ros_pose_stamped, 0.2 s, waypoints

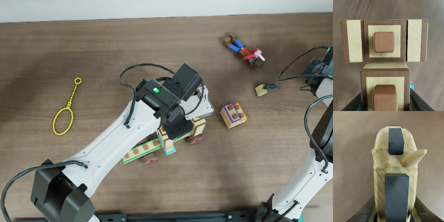R 479 -520 40, 55 -45 -70, -64 -77 0, 24. L 265 -14 169, 10 -24 -97, -93 -37 0, 31. Camera 29 31 896, 35 -1 -94, -3 -100 0
right_pose: {position: {x: 0.4788, y: -0.5197, z: 0.0403}, orientation: {x: 0.868, y: -0.312, z: 0.363, w: 0.130}}
right_gripper: {position: 0.0238}
left_pose: {position: {x: 0.2651, y: -0.0143, z: 0.1686}, orientation: {x: 0.821, y: -0.555, z: 0.109, w: 0.074}}
left_gripper: {position: 0.0312}

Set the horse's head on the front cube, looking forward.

right_pose: {position: {x: 0.4788, y: -0.5197, z: 0.0603}, orientation: {x: 0.869, y: -0.314, z: 0.358, w: 0.131}}
right_gripper: {position: 0.0000}
left_pose: {position: {x: 0.2632, y: -0.0122, z: 0.1646}, orientation: {x: 0.824, y: -0.551, z: 0.111, w: 0.072}}
left_gripper: {position: 0.0000}
